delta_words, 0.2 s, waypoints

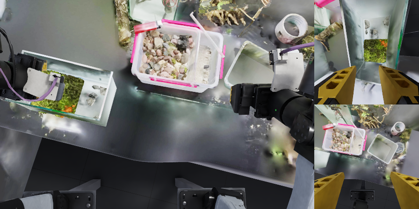R 260 550 141, -2 87 49, 100 0 3, 93. L -249 657 192, 21 95 22, -23 27 -93, 44. Camera 863, 6 98 20, 100 -6 0

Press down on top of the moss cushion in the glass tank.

done
